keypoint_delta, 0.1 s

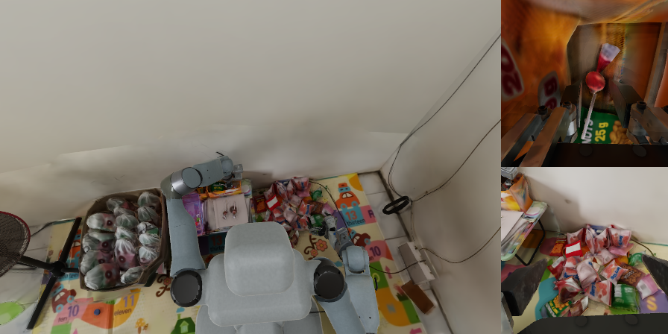R 298 1249 413, -32 57 76, 92 0 39, 101. L -140 1419 662, 1 99 11, 20 11 -97, 30. Camera 1635, -1 88 48, 100 1 0

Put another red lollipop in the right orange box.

L500488498501499495497499503
